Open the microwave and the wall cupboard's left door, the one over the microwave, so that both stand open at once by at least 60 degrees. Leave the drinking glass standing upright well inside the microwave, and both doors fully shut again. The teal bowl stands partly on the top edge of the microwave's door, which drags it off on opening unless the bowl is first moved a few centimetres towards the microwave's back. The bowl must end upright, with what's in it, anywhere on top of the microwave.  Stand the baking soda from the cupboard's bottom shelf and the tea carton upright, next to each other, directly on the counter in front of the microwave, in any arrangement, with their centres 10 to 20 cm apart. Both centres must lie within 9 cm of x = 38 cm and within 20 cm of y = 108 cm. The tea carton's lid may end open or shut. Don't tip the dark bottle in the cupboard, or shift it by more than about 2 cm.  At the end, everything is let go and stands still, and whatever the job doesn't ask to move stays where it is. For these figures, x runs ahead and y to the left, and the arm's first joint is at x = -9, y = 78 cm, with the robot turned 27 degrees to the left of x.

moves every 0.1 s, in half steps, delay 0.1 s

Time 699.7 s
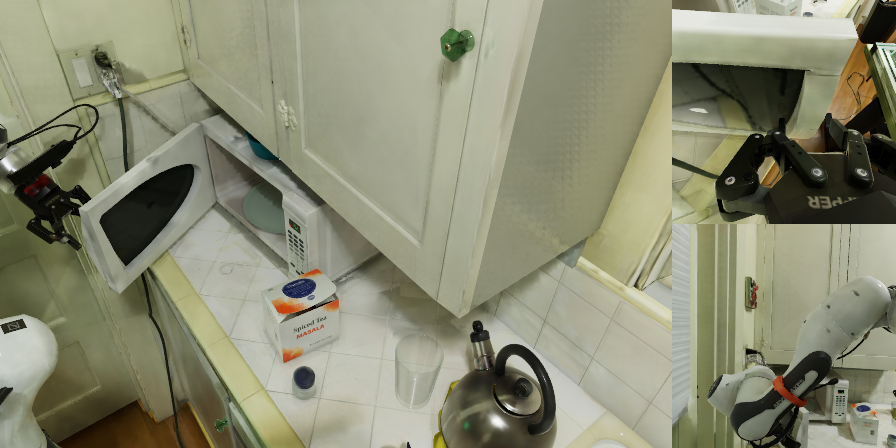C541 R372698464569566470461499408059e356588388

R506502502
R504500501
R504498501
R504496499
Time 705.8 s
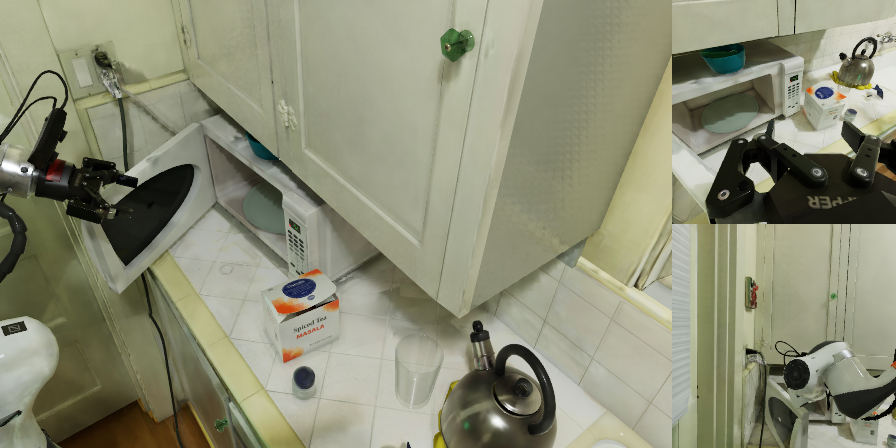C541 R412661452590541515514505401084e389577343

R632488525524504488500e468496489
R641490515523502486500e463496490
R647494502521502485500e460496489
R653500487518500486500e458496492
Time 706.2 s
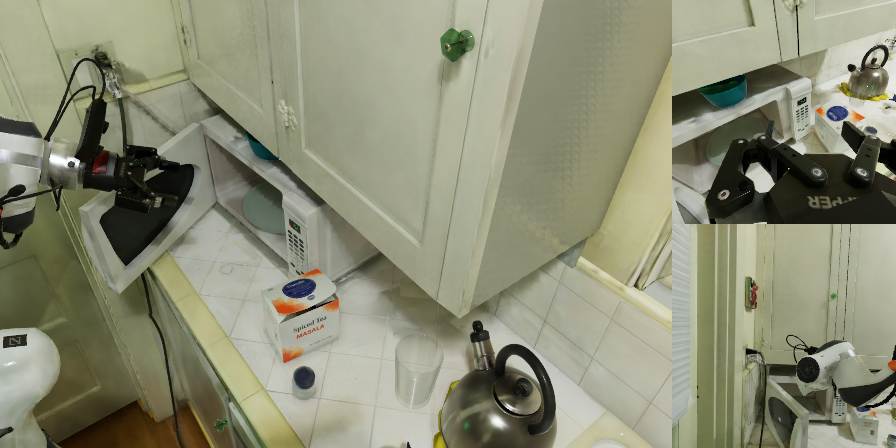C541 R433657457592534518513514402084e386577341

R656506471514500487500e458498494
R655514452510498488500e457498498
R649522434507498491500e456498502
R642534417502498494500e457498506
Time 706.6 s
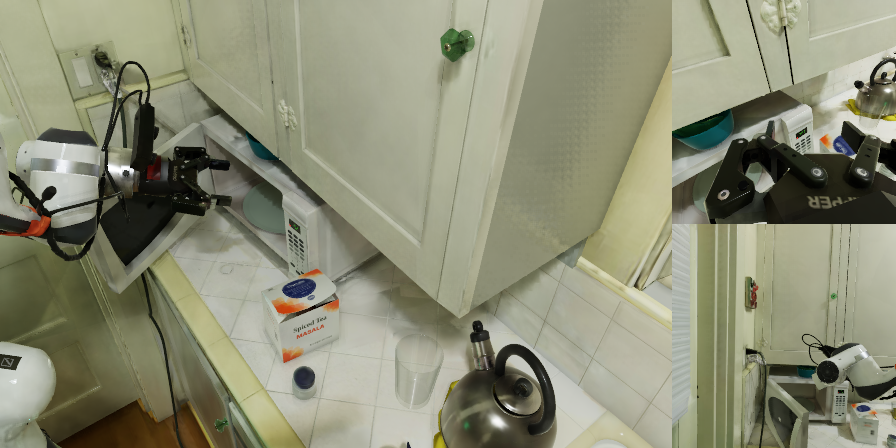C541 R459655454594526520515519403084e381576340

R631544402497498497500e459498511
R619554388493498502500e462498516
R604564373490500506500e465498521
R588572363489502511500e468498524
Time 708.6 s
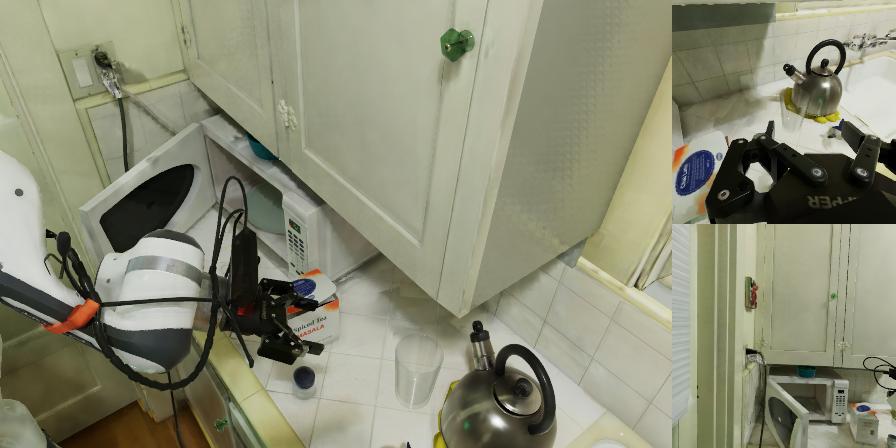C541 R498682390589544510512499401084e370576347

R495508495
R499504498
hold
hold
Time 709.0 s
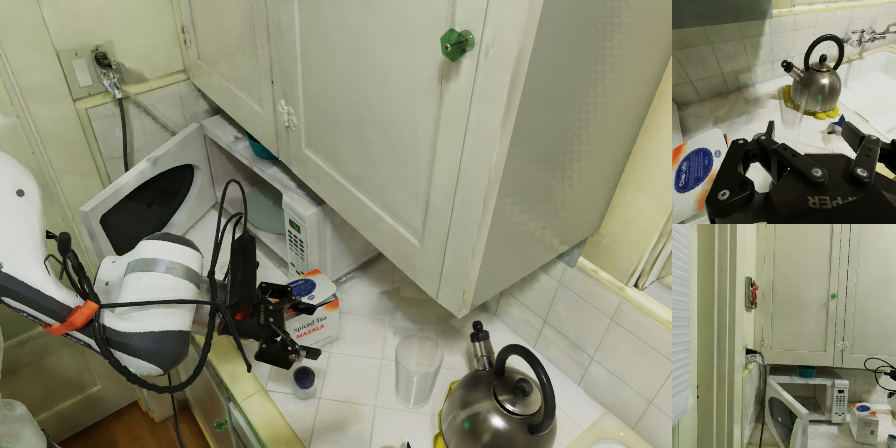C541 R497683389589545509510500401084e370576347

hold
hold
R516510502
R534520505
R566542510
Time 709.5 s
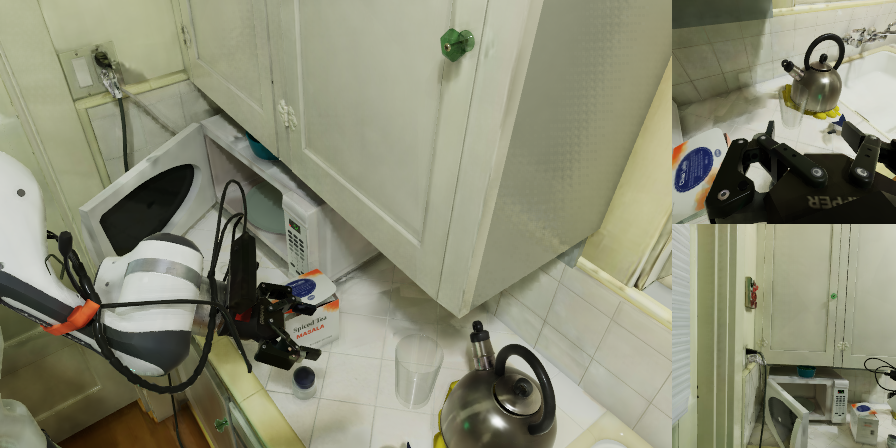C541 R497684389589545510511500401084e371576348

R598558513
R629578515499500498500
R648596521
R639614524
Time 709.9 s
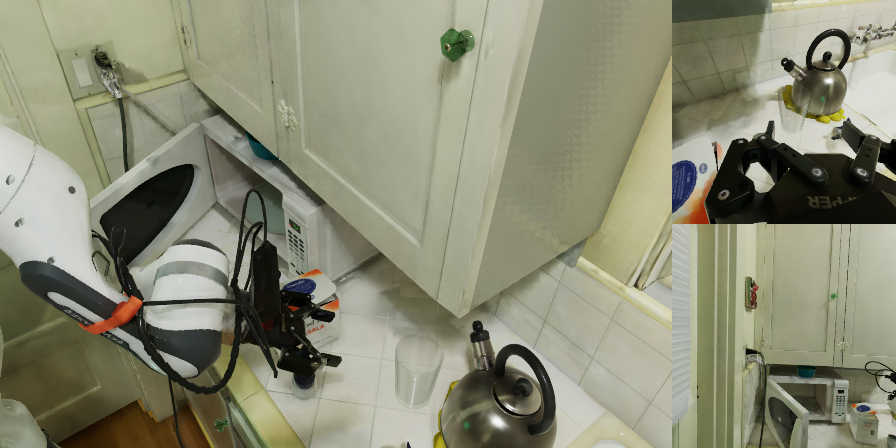C541 R507690389589545510511501401084e384577353

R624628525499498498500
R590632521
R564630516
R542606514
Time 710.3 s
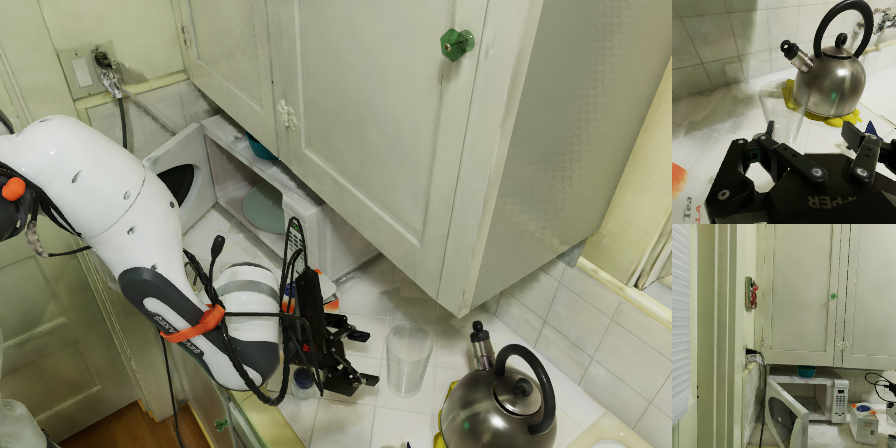C541 R521707391588546511512501401084e407583361

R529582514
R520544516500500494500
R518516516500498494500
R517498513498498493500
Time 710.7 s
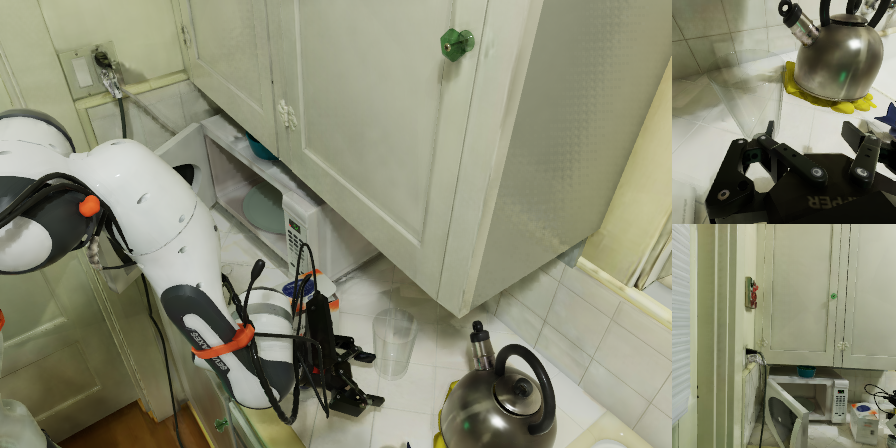C541 R524721391588547510511501401084e418589365

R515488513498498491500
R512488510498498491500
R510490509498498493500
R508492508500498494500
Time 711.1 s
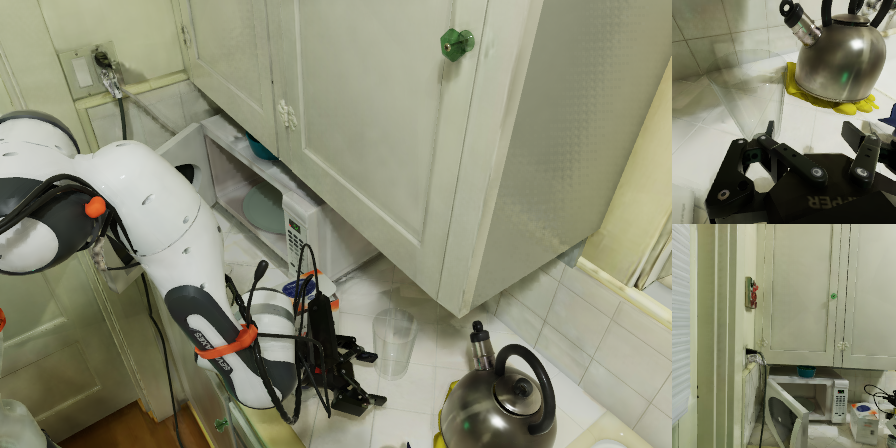C541 R525721392588546510511501401084e419590366

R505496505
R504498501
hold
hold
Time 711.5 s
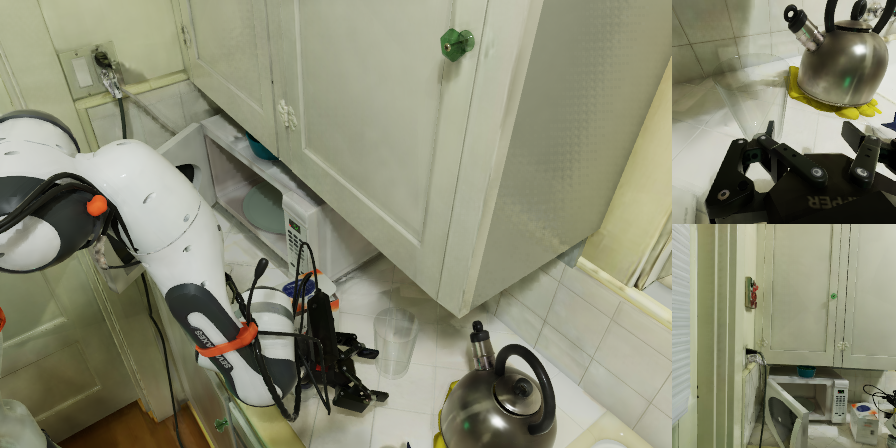C541 R525720393589544511512500401084e419590366

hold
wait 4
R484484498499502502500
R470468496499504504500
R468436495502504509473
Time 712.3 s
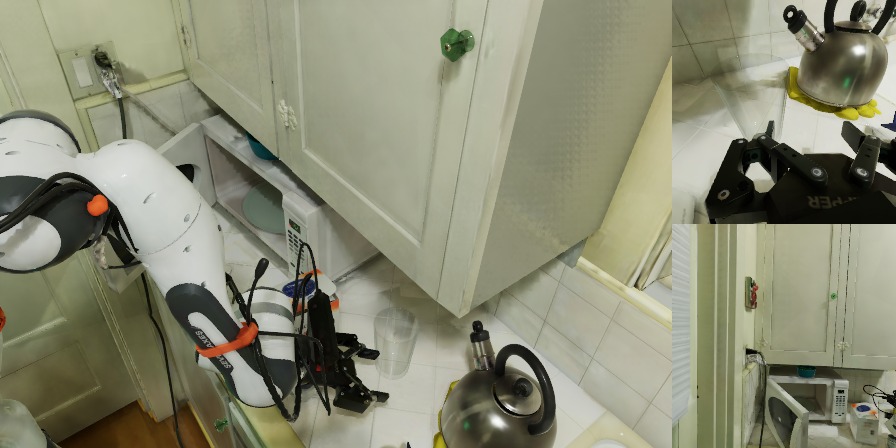C541 R526720393589544511512500401084e418589366

R467406493504504516473
R471382492505502518460
R476368491507502521469
R498386508505500518473
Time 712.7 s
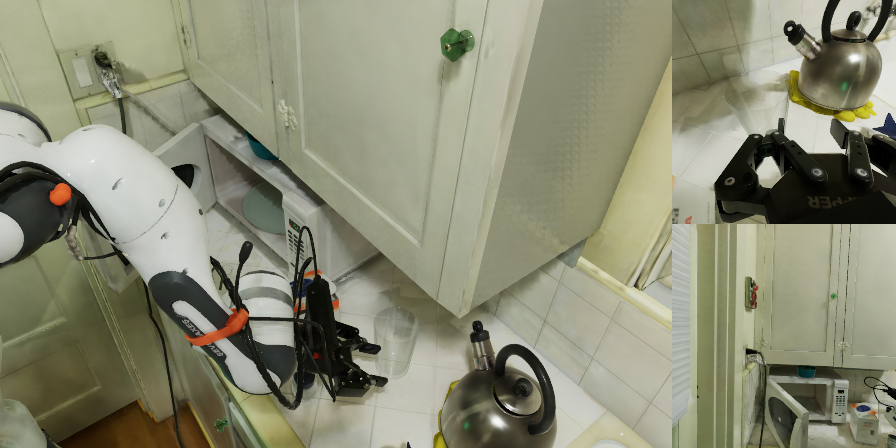C541 R523711393587549512512504401056e412585363

R518410526503498513482
R533448538499498510492
R541482545497496510500
R530502535498496508500
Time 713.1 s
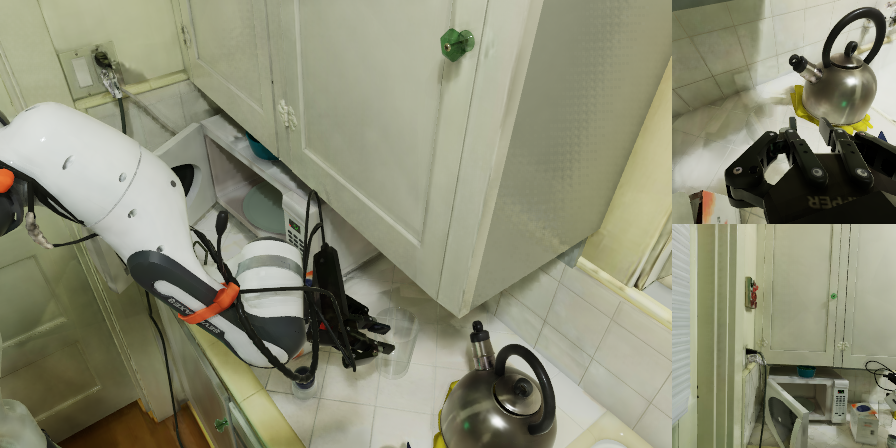C541 R526696397585551514512507401033e405582360

R518512526498498508500
R508514517498498508500
R501508511498498508500
R497502510498498508500
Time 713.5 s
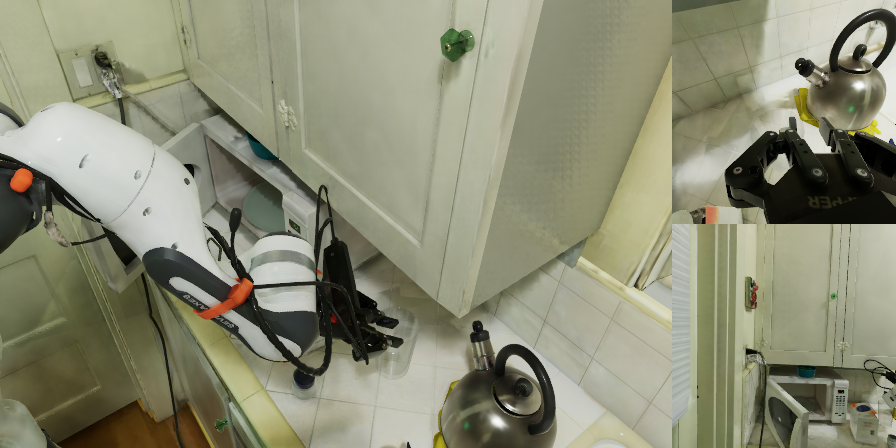C541 R530697399584552515513507401033e408583362

R495500509498498508500
R498498506
hold
hold
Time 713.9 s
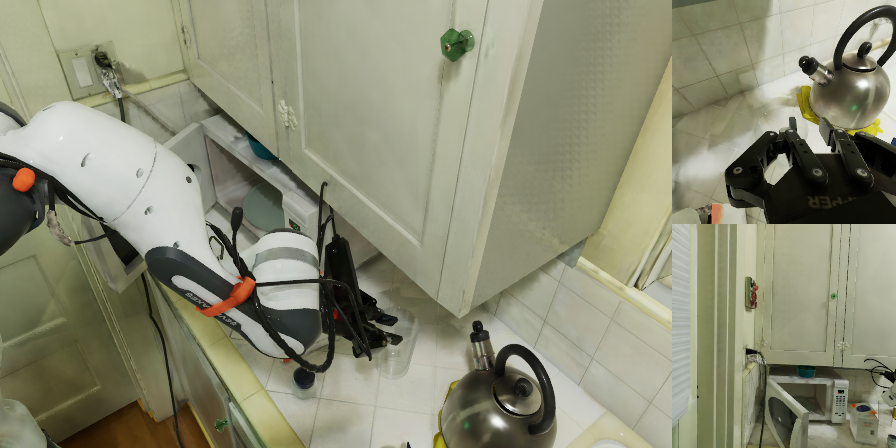C541 R529697401583554515514507401033e408583362

R501502496
R499504496
R501502498
hold
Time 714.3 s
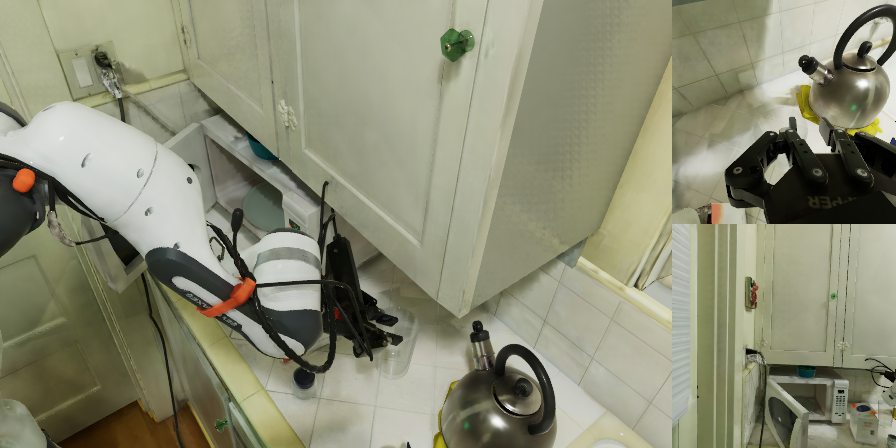C541 R529697401582555515513507401033e409584362

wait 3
R502504499
R504510499499500502500
R506516500
R508518500498500506500
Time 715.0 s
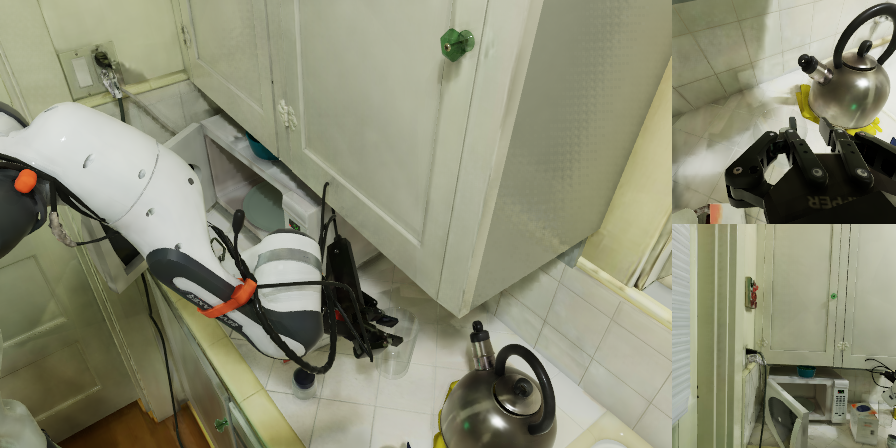C541 R529698400582555515513507401033e409584362

R510520503498500506500
R512520501500500506500
R512520501
R511520499500500506500
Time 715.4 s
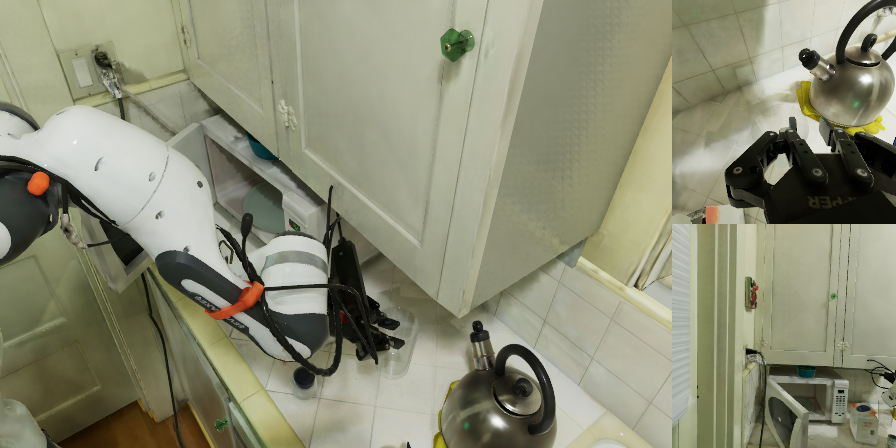C541 R530700401581557515513507401033e411585363

R510520501500500506500
R512520503500500508500e525512492
R512520503500500508500e527512491
R511516499498498506500
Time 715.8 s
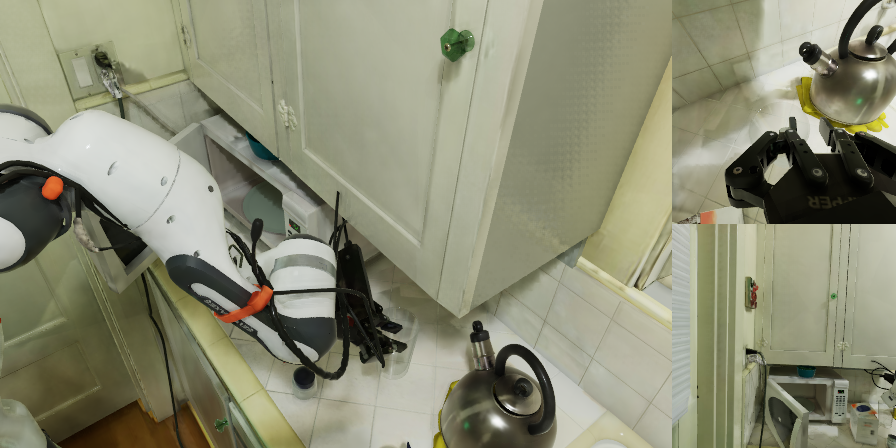C541 R532703401579560514513507401033e414587363

R513518499498498506500
R512518501498498508500
R512518503498498508500
R510516503498500508500
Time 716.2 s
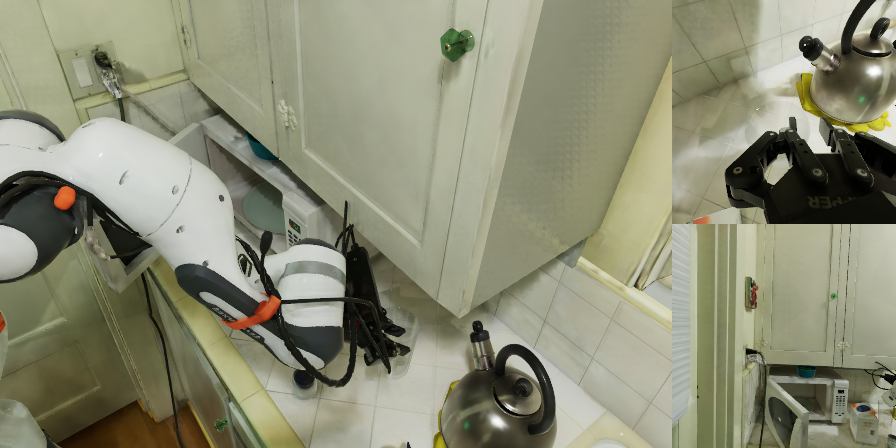C541 R533705401577563515513507401033e417588362

R508512500
R505508497e510506494
R502504499e505502495
hold
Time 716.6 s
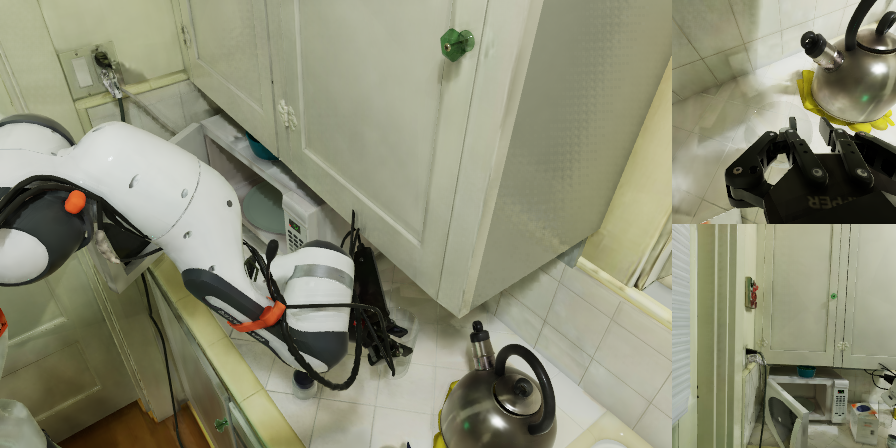C541 R534707401575565514513507401033e419589362

hold
hold
hold
R500502500500500500466
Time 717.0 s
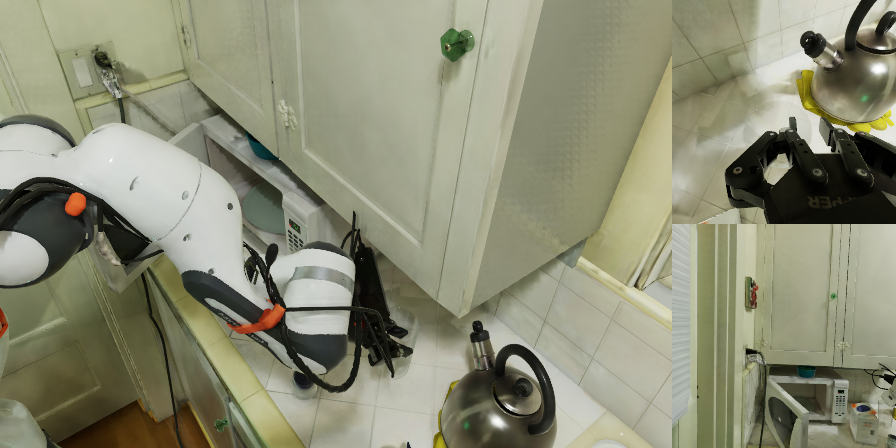C541 R534707401575565514513506401033e420589362

R500502500500500500466
R500500500500500500470
R500500500500500500480
R500500500501500498490
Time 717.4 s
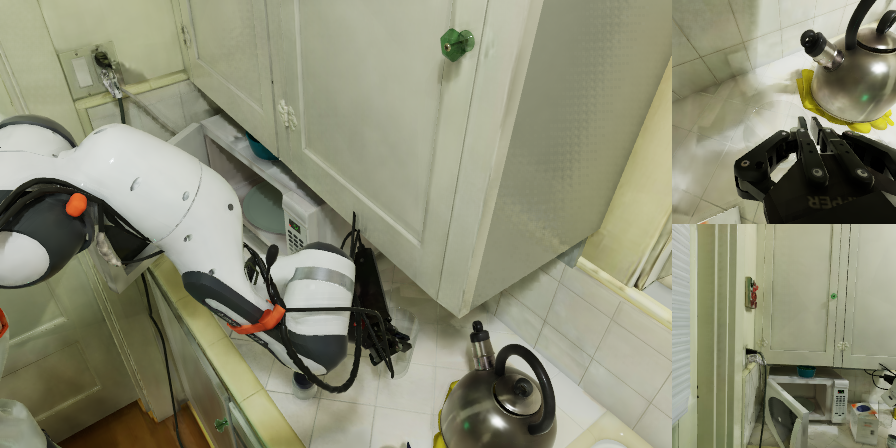C541 R534707401575565514513506401009e420589362

R500500500501500498491
R500500500501500498491
R500500500501500498491
hold
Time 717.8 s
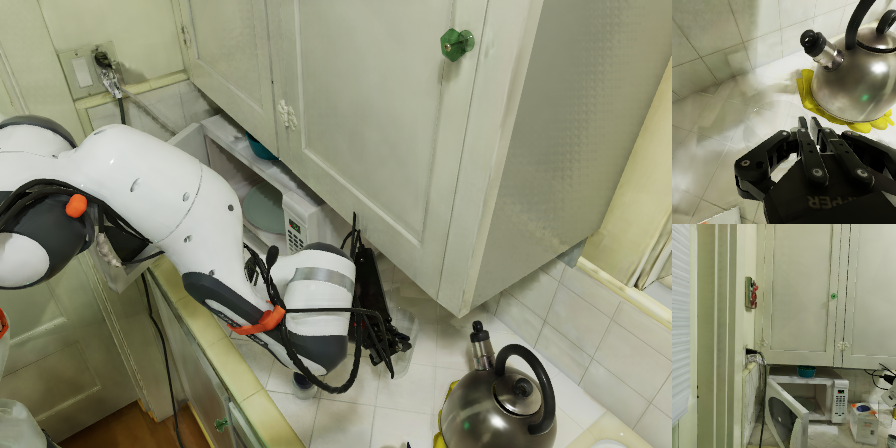C541 R534707401575565514513507401009e420589361

hold
hold
hold
R490490491
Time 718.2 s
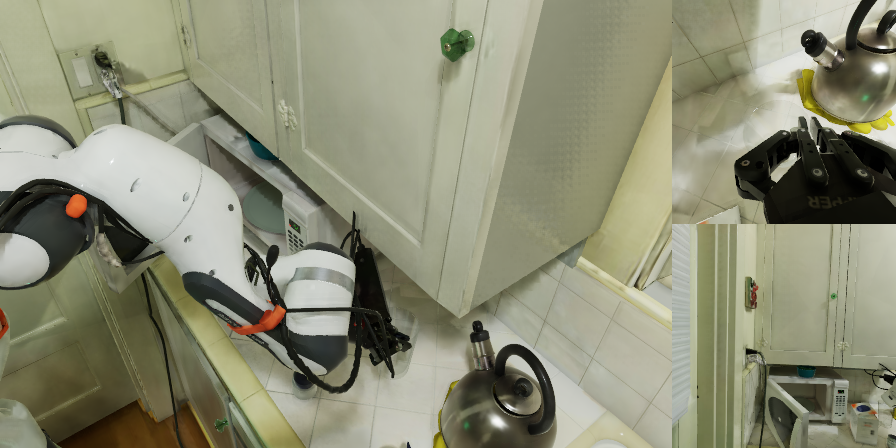C541 R534707401575565514513507401009e420589361

R478480483
R457474469500508500491
R437468457500514500491
R421462447501520498491
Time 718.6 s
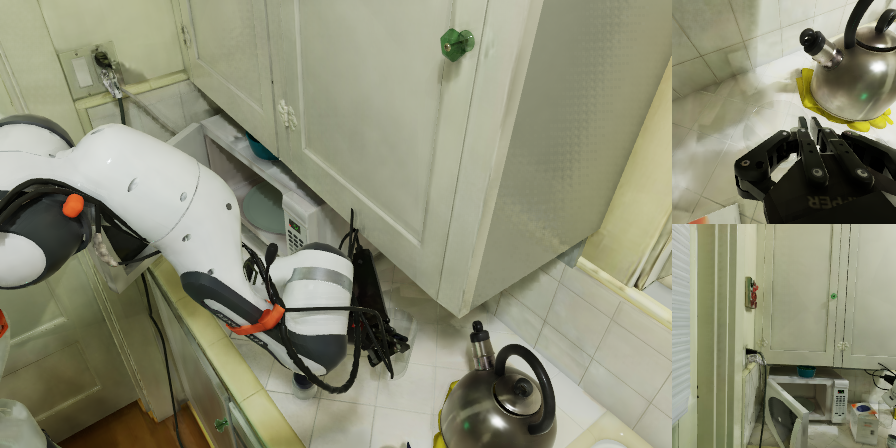C541 R532707400574565514512507401009e418589361

R415456441499524498491
R414452443497524495491
R418448446498524493491
R441450460498516493491
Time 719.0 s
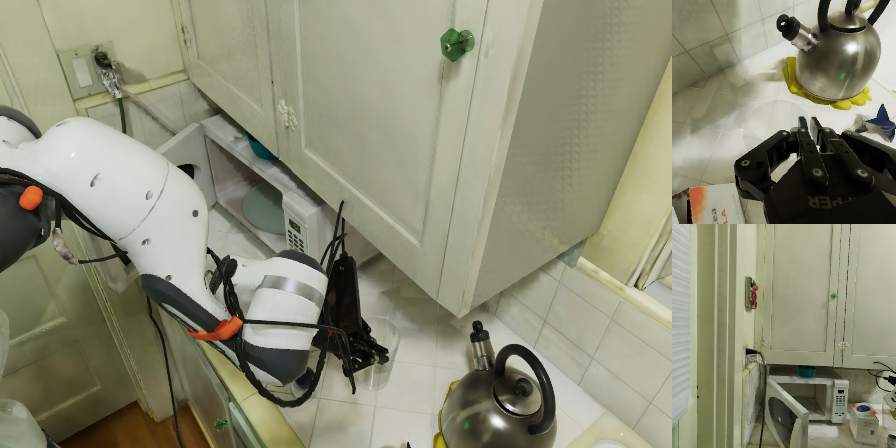C541 R522706393574567507502508400009e411584359

R464454473498510493491
R482458482498506493491
R493462490498506493491
R498466493500504494491
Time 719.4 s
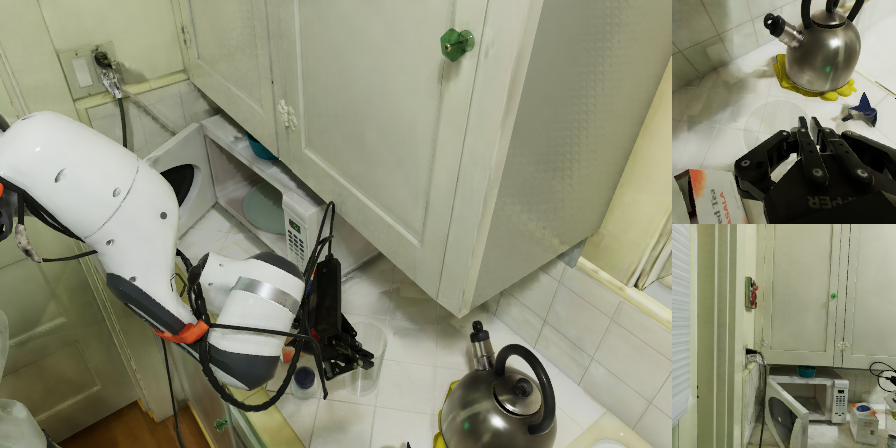C541 R517704390574567503498507400009e404581357

R497468495500504494491
R497470497500502494491
R497478497
R497488497
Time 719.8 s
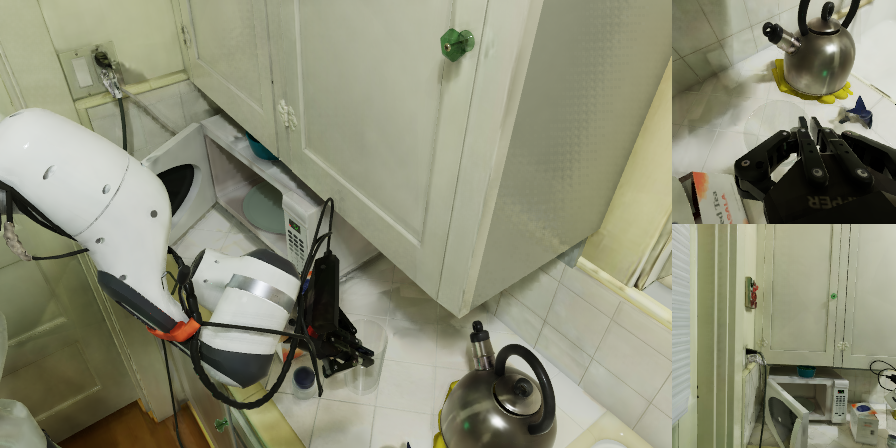C541 R517701389576565502497507400008e402580357

R499496498
hold
R504506501
R503506503
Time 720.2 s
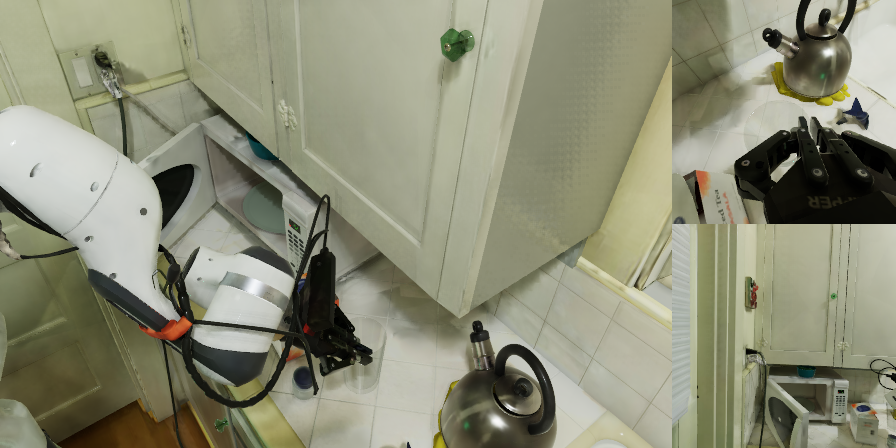C541 R516700389577564502497507400008e400580356

R503504503
R503506503
R503506503
R503506503
R503506503
R503504503
R503502503
R506500502
R506498502
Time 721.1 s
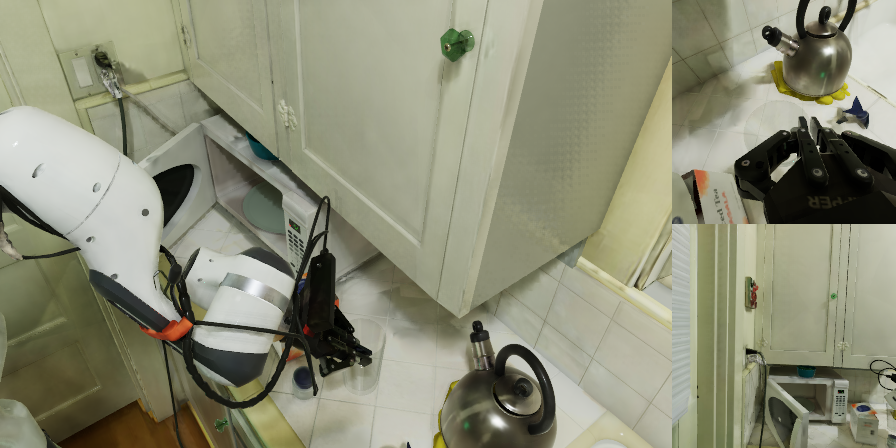C541 R516701389576565502497507400008e400580357

R505498504
R503498503
hold
hold
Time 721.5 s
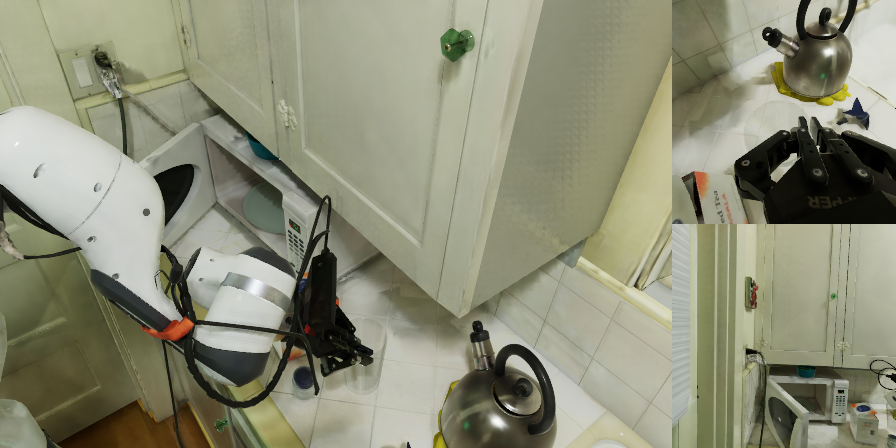C541 R516700389576564502497507400008e400580357

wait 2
R490482497500502500491
R484464491
R469432485500506500491
R455404477500508500491
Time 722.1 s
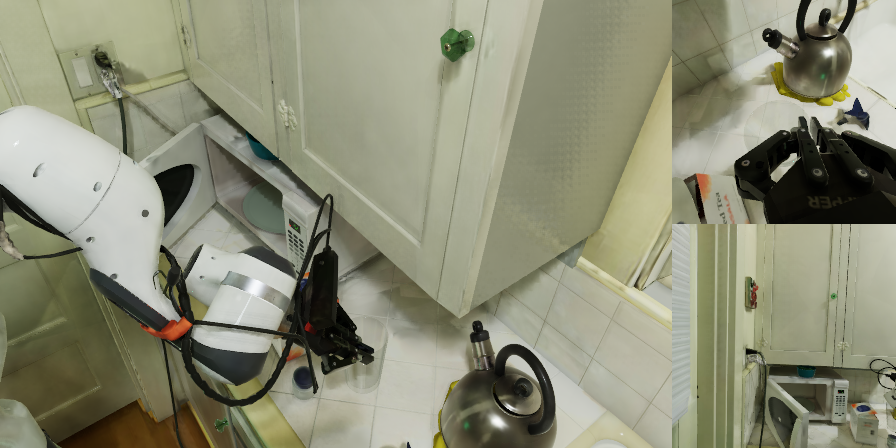C541 R517699389576565501495507400008e399579356

R437382466500508500491
R425372458500508500491
R417370454500508500491
R415374455500508500491
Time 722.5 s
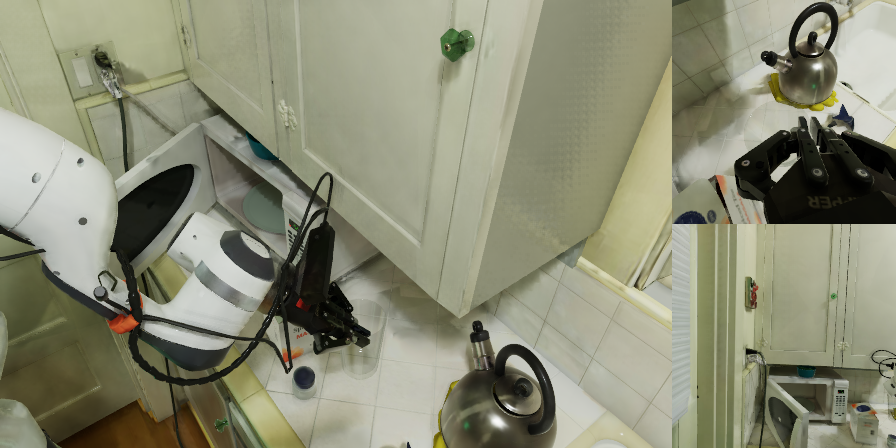C541 R514684387576565496490506401008e386577352

R414380459501508498491
R416386460501508498491
R424404460499508498491
R431420466497506497491
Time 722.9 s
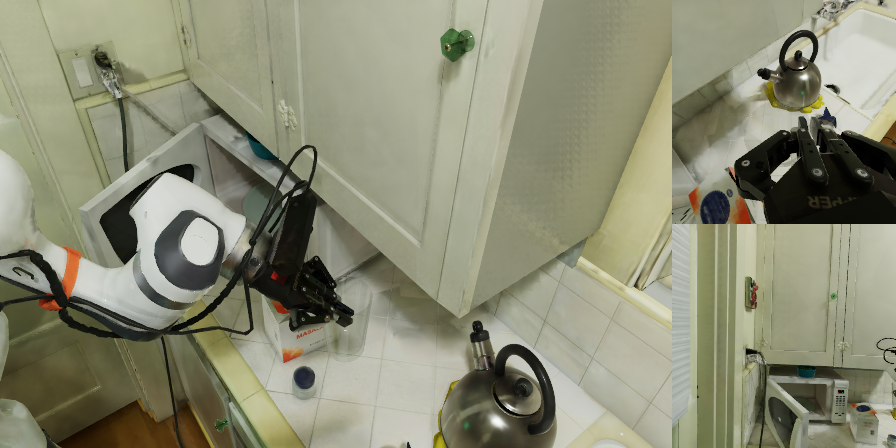C541 R506666383576565493485508401008e366576347

R444452476
R459476482
R472494488
R482502491
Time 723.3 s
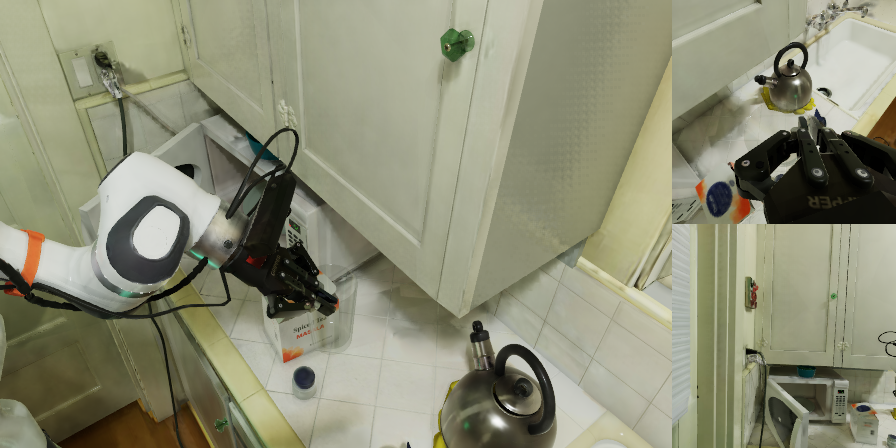C541 R500658381576564491483507402008e354579342

R486502492
R488500492
R489496495
R493494496
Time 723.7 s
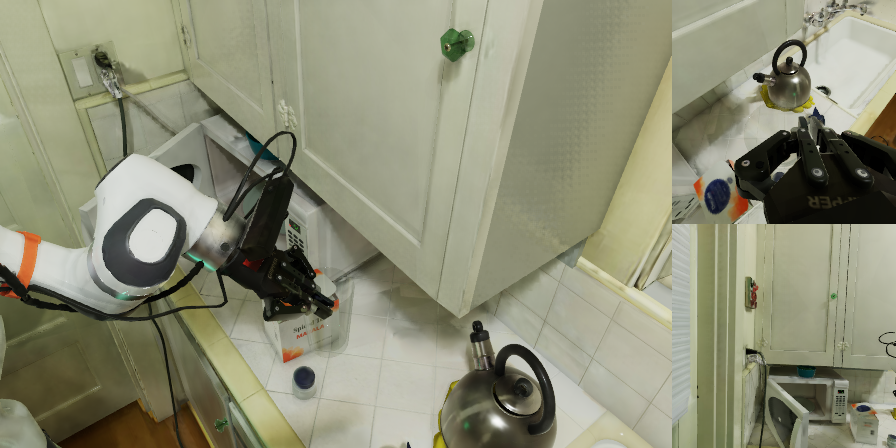C541 R499659380576565491483506402008e353579341

R494496498
hold
hold
hold
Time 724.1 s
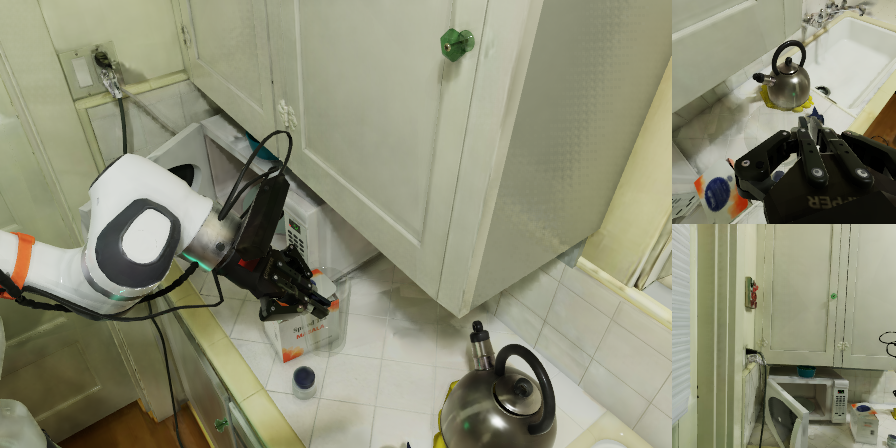C541 R498658380576564491483507402008e352580340

hold
R503500505e505498497
R500498515500498500491e507498491
R496496530502494501491e509500482
R492494550502490501491e514500473
R488490565500486500491e519500464
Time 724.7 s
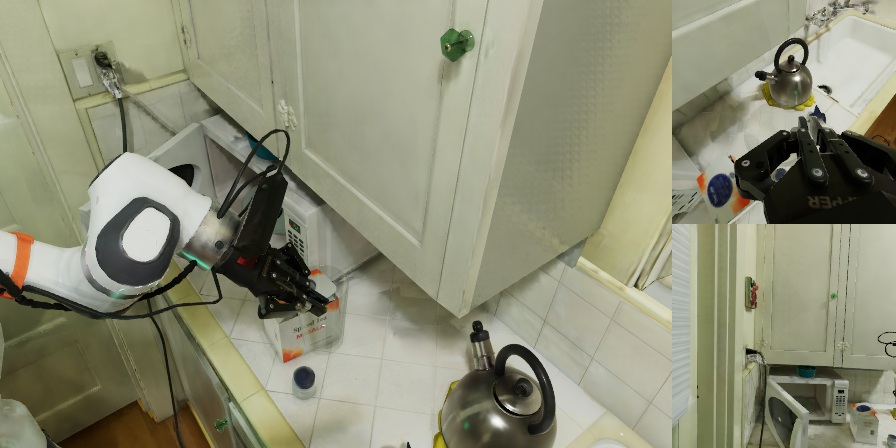C541 R497658382576565493485507401008e352580338

R484488581501484498491e525500455
R480484594501480498491e533502449
R475482603501478496491e543502444
R471482610501478496491e553502444
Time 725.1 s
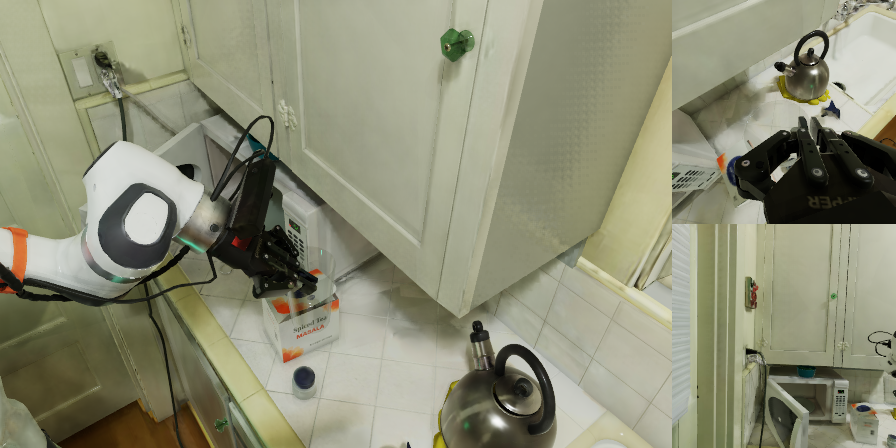C541 R492659394575566500494507400008e355580332

R466484615502476494491e563502445
R460484620502476494491e573504448
R455486622502476494491e581504454
R451488623504476495491e587504462
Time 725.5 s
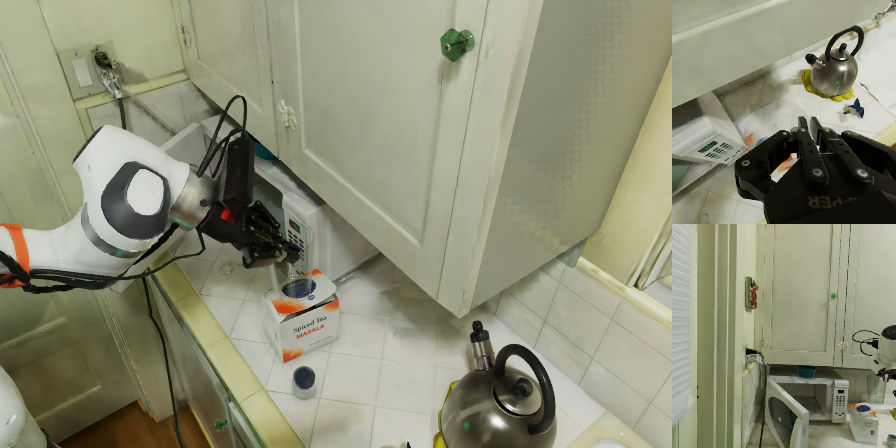C541 R484659412574567511508507401008e364581323

R448488625504474495491e592506470
R446490620504476493491e595506481
R445492615502476492491e594506489
R444492609502478492491e594506499
